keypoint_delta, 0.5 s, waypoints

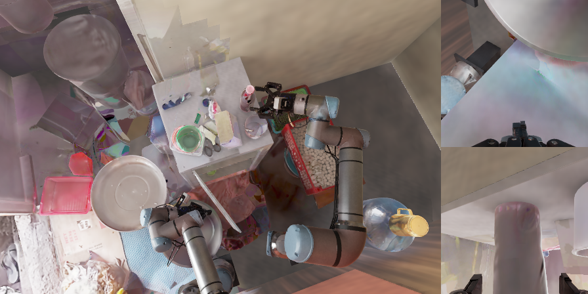R 133 980 472, -90 34 28, -29 3 -96, 86. L -52 1317 32, 86 51 8, -39 52 76, 1. Camera 1705, 0 96 26, 100 0 0

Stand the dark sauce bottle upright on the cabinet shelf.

R477510506502498506500501497 L500500500502498497498503503
